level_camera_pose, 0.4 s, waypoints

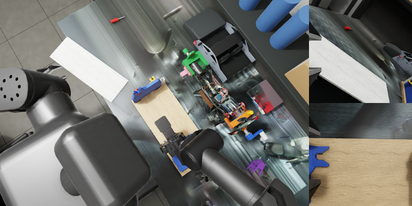R 70 945 18, -11 98 17, 82 0 57, 70. L -432 963 331, 76 36 54, 20 65 -73, 45. Camera 1026, 0 98 19, 100 0 0
R518736254489598517582500557070 L392741333576536554520565427045

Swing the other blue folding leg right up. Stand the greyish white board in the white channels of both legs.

R517736254489598517582500557070 L395748331576516563511592463044
